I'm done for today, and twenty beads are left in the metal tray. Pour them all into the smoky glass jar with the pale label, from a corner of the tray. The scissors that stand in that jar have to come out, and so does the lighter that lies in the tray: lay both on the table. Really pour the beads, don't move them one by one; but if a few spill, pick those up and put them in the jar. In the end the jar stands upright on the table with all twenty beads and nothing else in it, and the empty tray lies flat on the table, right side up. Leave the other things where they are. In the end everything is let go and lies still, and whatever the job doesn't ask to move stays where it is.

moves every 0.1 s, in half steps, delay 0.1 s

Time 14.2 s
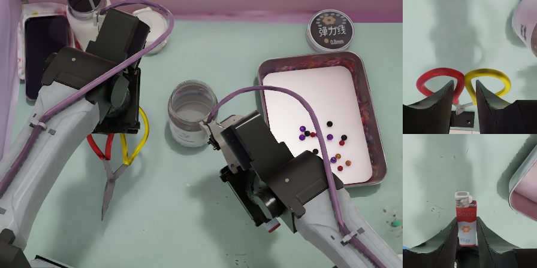C573 R520720287483597520583502556022 L463713318496598520600504496027

R511552485502512496490 L472594444454508495490
R513552489502510496490 L476590445458508495490
R514550493502508496490 L483580449464508494490
R514548493502508494490 L487570449466508494490
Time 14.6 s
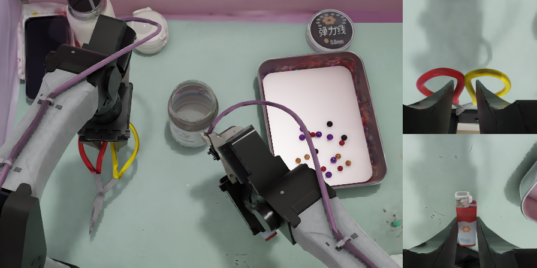C573 R520727286483596521584503555022 L458725314496600504600504494027

R514542493500506494490 L489558453470506494490
R516536493500508494490 L493552456476504494490
R516532493502506494490 L497546458480502493490
R514530493502506496490 L499542458482502493490
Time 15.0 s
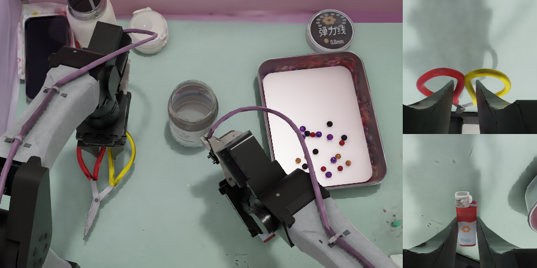C573 R520731286483596521584502555022 L456731313496600498600503491027

R514528493502506494490 L499540458482500495490
R514526493500506494490 L499538458482500495490
R516522493500508494490 L499532458482500495490
R516522495502508496490 L499532458482500495490
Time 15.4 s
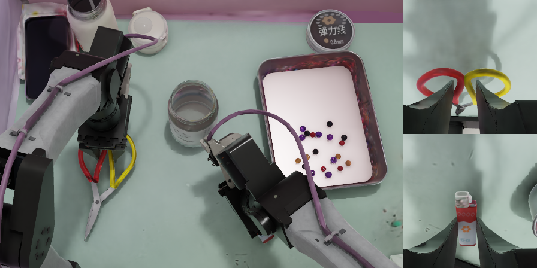C573 R520734285484596521584502555022 L456734313496600497600503491027

R514524495502508496490 L499532460484500495490
R516522495502508496490 L499532460484500495490
R516518493500508494490 L499526458484500495490
R516514495502506496490 L499522458484500495490
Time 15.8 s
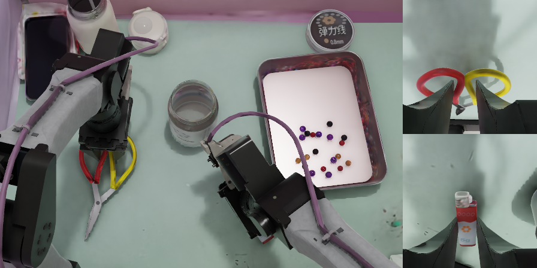C573 R520735285484596521584502555022 L456736313496600497599503490027

R514512495502506496490 L499520458484500495490
R514512495502506496490 L499520460484500495490
R514512495502506496490 L499518460484498495490
R512508497502506496490 L502514468488498495490
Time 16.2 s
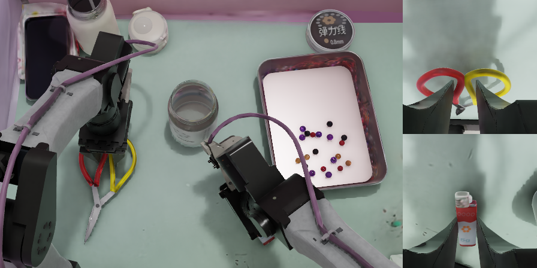C573 R521736285485597521584501554022 L456738311497600493600502490027

R508502501 L503508480492500497490
R502500502 L501502488
R500498502 L500500494
hold
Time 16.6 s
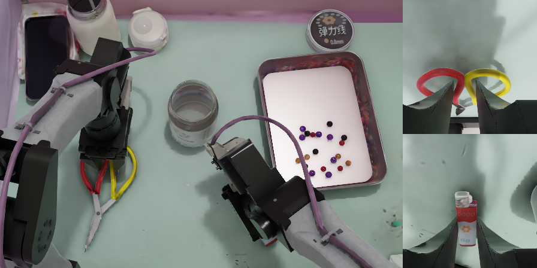C573 R522737285487597522585500552022 L456739309499600491600500491027

R500500500500500500521 L500500498500500500515
R500500500500500500521 L498500498500500500515
R500500500500500500515 L498500498500500500513
hold
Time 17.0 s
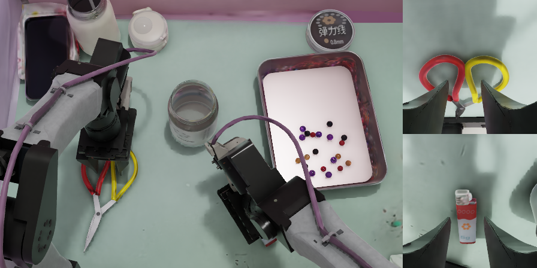C573 R522737285487597522585500552041 L456739308499600490600500491040

hold
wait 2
R500494500 L500492502
R500486500 L500484502
R500468500502500500500 L500464504
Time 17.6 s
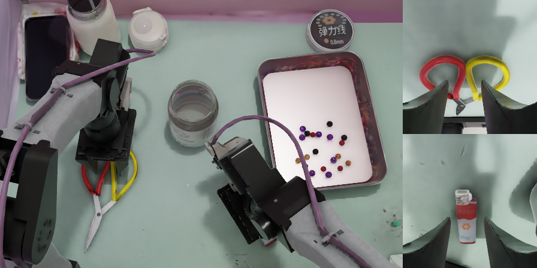C573 R522736284487597522585500552041 L456739307499599489600500490040

R496448504504502502500 L503446510
R489422515516506503500 L504422532520498495500
R487406521526508504500 L507406552536498492500
R490414537534514504500 L506398558543498487500
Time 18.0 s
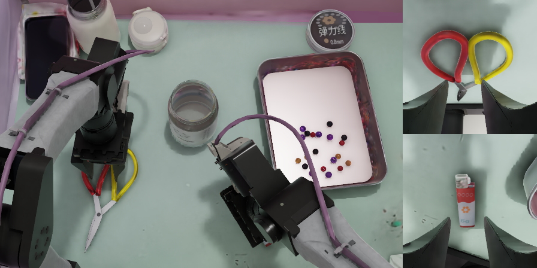C573 R523728283488596525586497551041 L455731306499599489600500491040

R493428553538518501500 L504398556547498487500
R499450546528516498500 L503420546537498487500
R502468562530516498500 L505418544537500487500
R501476582536516500500 L505412546539500487500
